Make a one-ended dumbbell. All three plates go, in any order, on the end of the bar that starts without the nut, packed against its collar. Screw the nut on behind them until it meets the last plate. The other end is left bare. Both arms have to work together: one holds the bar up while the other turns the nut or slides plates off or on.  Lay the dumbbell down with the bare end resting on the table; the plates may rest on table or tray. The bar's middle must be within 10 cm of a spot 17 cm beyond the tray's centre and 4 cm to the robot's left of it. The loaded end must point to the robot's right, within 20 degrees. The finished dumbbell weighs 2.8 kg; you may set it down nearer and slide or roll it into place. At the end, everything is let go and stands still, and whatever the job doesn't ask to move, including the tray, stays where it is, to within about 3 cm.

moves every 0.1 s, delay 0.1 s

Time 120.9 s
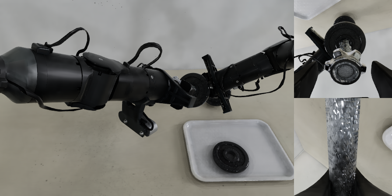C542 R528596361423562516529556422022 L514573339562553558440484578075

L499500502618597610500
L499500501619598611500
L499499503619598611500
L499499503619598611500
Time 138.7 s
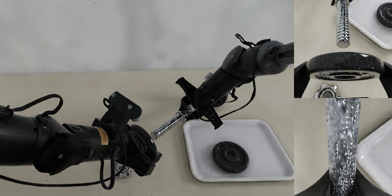C542 R523611353457589518561543433022 L493598318549571550571501429094

R497502504498506498490 L507489490501503498490
R496503507497510497490 L511483484502506497490
R494504511495514495490 L514479479503507496490
R494505513494517495490 L514478476503507496490
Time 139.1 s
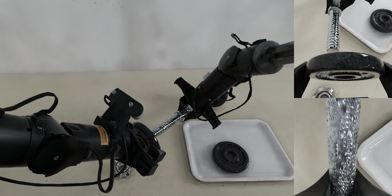C542 R522611354461590519560540431022 L496593316554568550568500427094

R495507513494519494490 L513481478504507495490
R497509512495519493490 L511484481504506494490
R499511511495519492490 L510487487505504493490
R501513511495519491490 L510487491506504491490
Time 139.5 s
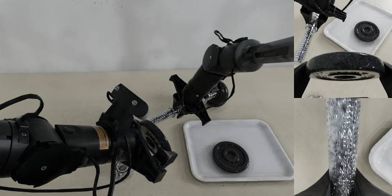C542 R520613359471593522550534421022 L501585311562561550563500422094

R502515510495519490490 L508490494506503492490
R504516508495518490490 L505493495504502494490
R506516505494516490490 L503497495502501497490
R507517502493515490490 L501500496
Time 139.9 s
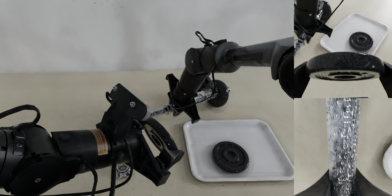C542 R518616364485596525540529413022 L504582310567553552561500421094

R509518497492511490490 L500502497
R510519494492509489490 L499502498
R511518491492507490490 L499502497
R512518490492506490490 L499502497
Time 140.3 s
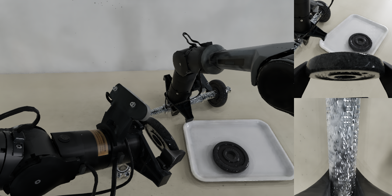C542 R518619367494597524536524410022 L504581310568552552561500421094

R512516489492506492490 L500502498
R512514489493506494490
R512512489493506495519
R512512489494506496519
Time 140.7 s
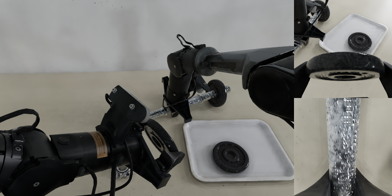C542 R518620367499597522537521410023 L504582309568552552561500421094

R512512489494505496515
R513520485492504495500
R511523485492503495500
R509521486493502496500
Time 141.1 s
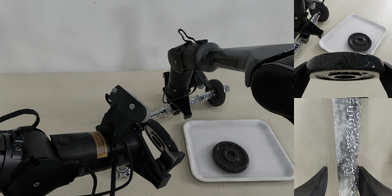C542 R518617368500597524534523409039 L504582309568552552561500420094

R506518488494501497500
R503506491496500498500
R501494494
R500475490
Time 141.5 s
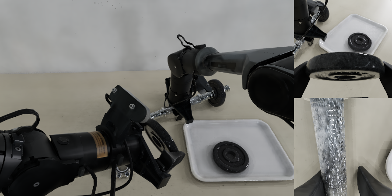C542 R520621366502598520533518407039 L504582309568552552561500420094

R500458486
R499457487
R496464491
R495479495
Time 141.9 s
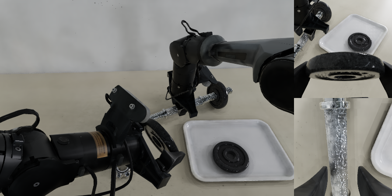C542 R522611363504598518532515407040 L504582309568552552561500420094

R494488499
R493491501502499502500
R492491502502499502500
R492491502502499502500
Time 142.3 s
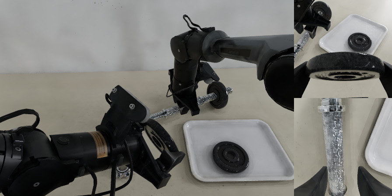C542 R523609362505599516532514406040 L504582309568552552561500420094

R492491502502499502500
R493493501502499502500
R495495500
R496498500
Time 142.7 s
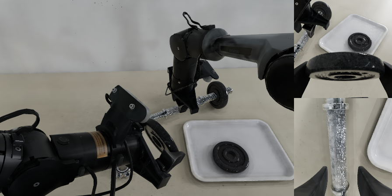C542 R521607362504598518532516407040 L504582309568552552561500420094

R498500500
hold
hold
hold
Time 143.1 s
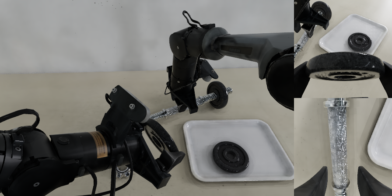C542 R521607362504598518532516407040 L504582309568552552561500420094

R506499495499501500500
R513497491
R532491477496505501500
R549486466494509501500
R567487464494511502540
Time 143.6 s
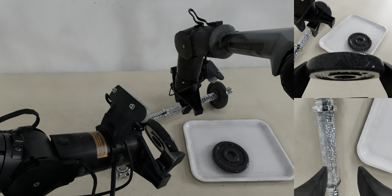C542 R525605357503599515530514406040 L504582309568552552561500420094

R575491466494511502540
R581501473494510501525
R585508478494509501506
R587512480495508501500
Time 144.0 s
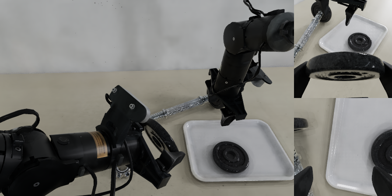C542 R550601347503600508518507402079 L504582309568552552561500420094

R587512480495507501500
R586513480495507501500
R584513481495507502500
R569522485496505501500
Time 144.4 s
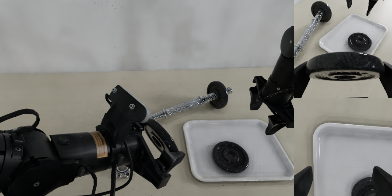C542 R578604342502600502508502400079 L504582309568552552561500420094

R555532487497504501500
R532538493
R518539495
R505534497
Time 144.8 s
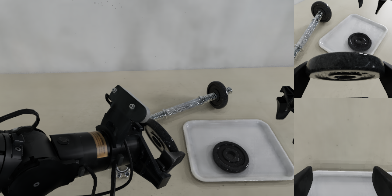C542 R595613339501600500504500400079 L504582309568552552561500420094

R500529497
R495520497
R490513497
R485508499498499501500
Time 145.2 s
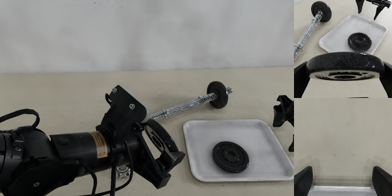C542 R595619339501600500504500400079 L504582309568552552561500420094

R481507501498498501500
R480506503498497501500
R479505505499497500500
R477505506499495500500
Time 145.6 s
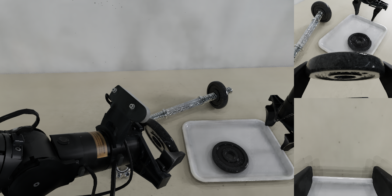C542 R590619340501600501507501400079 L504582309568552552561500420094

R475506506498494500500
R476506505498495500500
R478507504497496501500
R480507503497497501500
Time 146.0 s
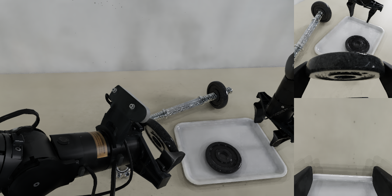C542 R583619343501600502514502401079 L504582309568552552561500420094

R480507502497497501500
R480507502497497500500
R479507502497497500500
R480507502497497501500
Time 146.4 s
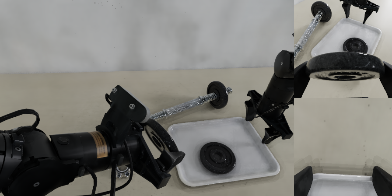C542 R578619346501600502519502402079 L504582309568552552561500420094

R481507501497497501500
R487506499497499500500
R492505498
R498494497
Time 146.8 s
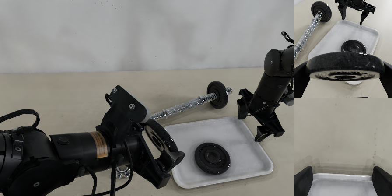C542 R573619347501600502523501403079 L504582309568552552561500420094

R503484496
R503466496498501500470
R502449498499500500470
R502454498499501500484
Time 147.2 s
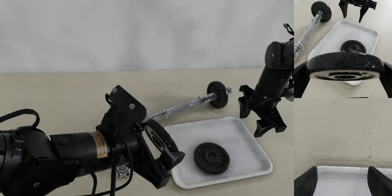C542 R573612347501600500523500403059 L504582309568552552561500420094

R503467497
R504485496
R504495497
R504499498
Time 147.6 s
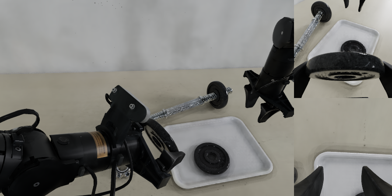C542 R572602347501600500523499403050 L504582309568552552561500420094

R504499499
R505499499
R505499499
R504500499
R503500499
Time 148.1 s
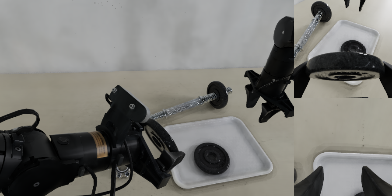C542 R573602347501600499523499403050 L504582309568552552561500420094

hold
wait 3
R499500501501494500509
R497499503501489499509
R491498508503470498505
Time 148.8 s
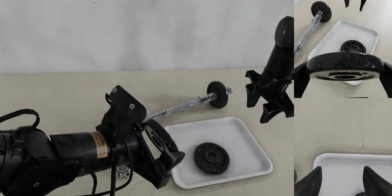C542 R573602347501600499523499403056 L504582309568552552561500420094

R484497512504452496500
R478496517505437494500
R474495520506430493500
R474495521506428492500
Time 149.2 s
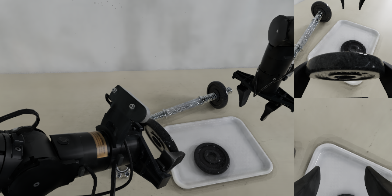C542 R569601349503600502567500425059 L504582309568552552561500420094

R473496520506428491500
R472497519506428490500
R471497519506427489500
R470497518506427488500
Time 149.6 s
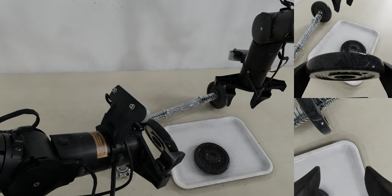C542 R560599354504599511600496495059 L504582309568552552561500420094

R469496518506428486500
R468496517506428485500
R466496517506428484500
R465496516506429483500
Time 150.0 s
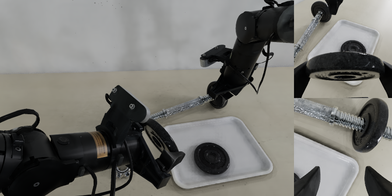C542 R550596358504598520565482574059 L504582309568552552561500420094

R465495515507429482500
R465495513507432482500
R466495512507434482500
R473497510506451486500
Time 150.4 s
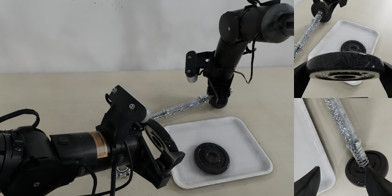C542 R541595360502596528503472596059 L504582309568552552561500420094

R480499508504466490500
R487501505503482495500
R492502504502491498500
R494502503501496500500
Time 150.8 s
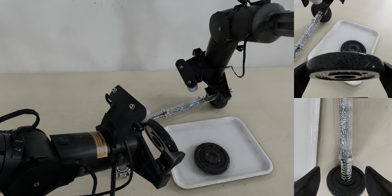C542 R536594362500595531466471589059 L504582309568552552561500420094

R494503503501497500500
R494503503
R494502503
R495502502
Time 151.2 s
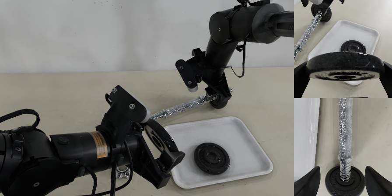C542 R536594362500595532465470589059 L504582309568552552561500420094

R496501501
R497500501
hold
hold
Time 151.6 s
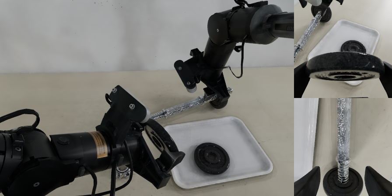C542 R535594362500595532463470588059 L504582309568552552561500420094

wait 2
R500505502498500500491
R500510504497501499491
R499528509492501498495
R498544514487502496500
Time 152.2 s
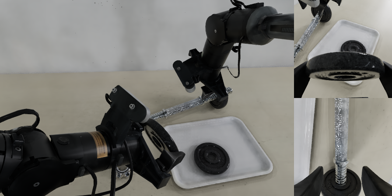C542 R535596364500595532463471588051 L504582309568552552561500420094

R499552514487503496485
R500552510489502497485
R502544506493502498493
R503536506496502499500
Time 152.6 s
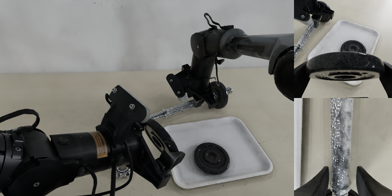C542 R533613369505598520462483591036 L504582309568552552561500420094

R504524504
R503514504
R504505503501502501464
R504501503501502501464
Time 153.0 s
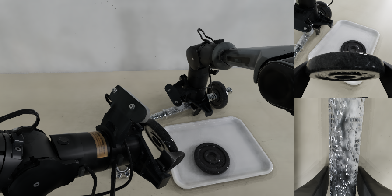C542 R533621370506598517462486591021 L504582309568552552561500420094

R504500501500502500479
R504499502500500500480
R504499502500500500480
R504498502
R504497502
R504493502502500501490
R503488502503500502490
R503481503504500504490
